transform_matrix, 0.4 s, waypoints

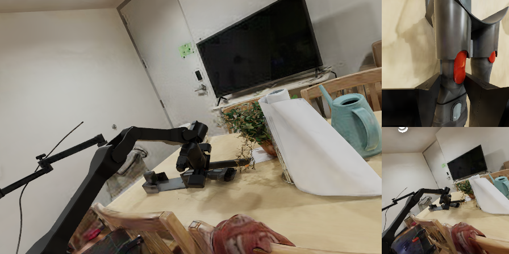R 554 224 40, 27 42 -87, 79 42 45, 30. Camera 156 -549 437, 47 86 -22, 76 -52 -39
matrix: -0.554 0.787 0.272 0.554 0.805 0.423 0.416 0.224 0.212 0.449 -0.868 0.040; gripper: 0.030

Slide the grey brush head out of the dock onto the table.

matrix: -0.544 0.788 0.287 0.556 0.817 0.421 0.393 0.220 0.189 0.449 -0.873 0.041; gripper: 0.019
